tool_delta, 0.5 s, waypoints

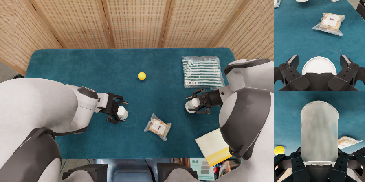R 280 760 232, -77 64 -3, 4 0 -100, 50. L -67 788 193, 76 65 -11, -14 0 -99, 85. Camera 851, -1 93 37, 100 1 0

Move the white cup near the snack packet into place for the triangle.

R444486567498500499501 L509512418502501498501
